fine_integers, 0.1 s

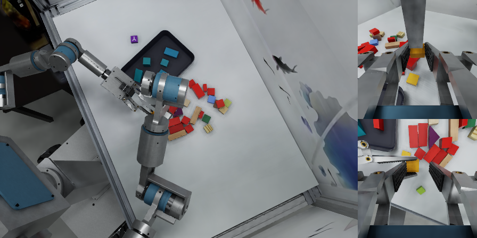R 454 -86 132, -1 -1 -100, 17 -98 1, 44. L 448 -67 107, 14 -86 -50, -99 -16 0, 27. Camera 379 -265 1096, 11 12 -99, 70 -71 0
45412,-8560,13215,31234,2714,-200,4414,44804,-6750,10697,17317,-14663,10037,2720

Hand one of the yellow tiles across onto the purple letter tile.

45537,-9006,14323,31240,2717,-185,5134,44714,-6030,11404,17368,-14621,10050,0
